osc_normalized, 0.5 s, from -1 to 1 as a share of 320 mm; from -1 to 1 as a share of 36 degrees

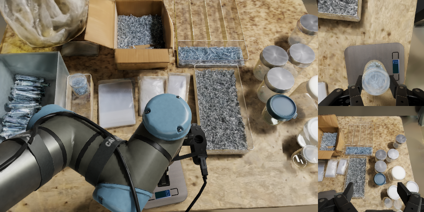R 375 -356 436, 49 1 -87, 0 -100 -1, 88. L 251 -21 89, 0 0 -100, -100 -7 0, 56. Camera 82 4 747, 46 -5 -88, -6 -100 2

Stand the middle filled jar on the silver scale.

[0.000, 0.000, 0.000, 0.000, 0.000, 0.000, -1.00, 0.001, 0.000, -0.010, 0.000, 0.000, 0.000, -0.73]
